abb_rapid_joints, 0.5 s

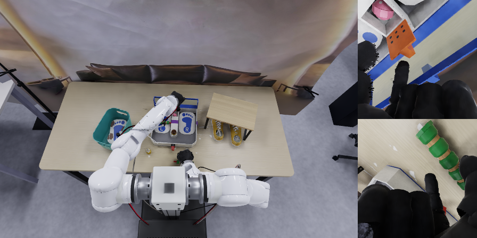R joints -87 -48 18 -121 -105 42 49, 253 -82 36, 1 0 -100, -99 11 -1, 34, tips -47 -123 197, -26 -163 198, -42 -128 96, -29 -131 86, -8 -124 84. L joints 40 -87 -37 -55 69 -1 -34, 599 -40 124, -13 -16 -98, 98 -16 -10, 35, tips -20 130 202, -13 170 188, -28 134 93, -16 135 89, 2 128 78. Camera -147 -24 1279, 49 -2 -87, -2 -100 1
T_ROB_R: MoveAbsJ [-87.4,-48.4,18.2,-121.2,-105.4,41.5,49.3], vmax, fine, tool0;
T_ROB_R: g_MoveTo 34.4;
T_ROB_R: Set_thumb [-46.7,-123.0,197.3];
T_ROB_R: Set_index [-25.5,-163.0,197.7];
T_ROB_R: Set_middle [-42.1,-127.9,96.2];
T_ROB_R: Set_ring [-28.7,-131.1,86.1];
T_ROB_R: Set_little [-8.0,-123.9,83.6];
T_ROB_L: MoveAbsJ [40.1,-87.3,-36.9,-55.5,69.5,-0.8,-34.0], vmax, fine, tool0;
T_ROB_L: g_MoveTo 35.2;
T_ROB_L: Set_thumb [-20.3,130.1,201.6];
T_ROB_L: Set_index [-12.7,169.8,187.7];
T_ROB_L: Set_middle [-28.3,133.9,93.0];
T_ROB_L: Set_ring [-16.0,135.4,89.3];
T_ROB_L: Set_little [2.2,127.9,77.9];

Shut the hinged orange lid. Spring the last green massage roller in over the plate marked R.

T_ROB_R: MoveAbsJ [-91.0,-50.7,20.9,-116.5,-104.7,40.6,44.6], vmax, fine, tool0;
T_ROB_R: g_MoveTo 33.6;
T_ROB_R: Set_thumb [-46.2,-123.4,197.2];
T_ROB_R: Set_index [-25.0,-162.3,197.3];
T_ROB_R: Set_little [-8.1,-124.0,83.5];
T_ROB_L: MoveAbsJ [45.9,-83.5,-35.9,-65.2,70.7,2.5,-36.7], vmax, fine, tool0;
T_ROB_L: g_MoveTo 37.6;
T_ROB_L: Set_thumb [-19.9,130.4,201.5];
T_ROB_L: Set_index [-12.6,169.6,187.6];
